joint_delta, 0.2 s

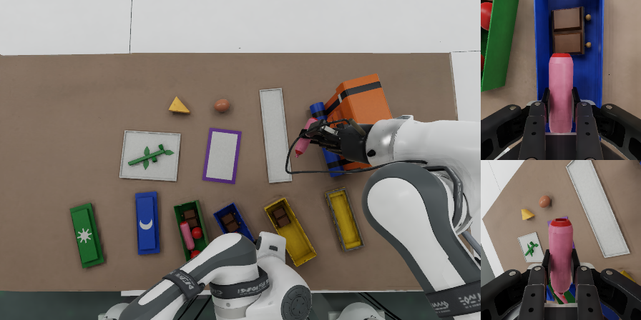R joints 5 -4 7 -120 42 133 15, 580 -166 262, 27 55 -79, -34 -71 -62, 26. L joints -15 15 -53 -123 27 116 -107, 285 -7 53, 9 28 -95, 46 -86 -21, 26. Camera 450 -11 870, 12 1 -99, -1 -100 -1

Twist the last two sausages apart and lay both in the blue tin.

R500500500500500500500474 L492519509491512523472474
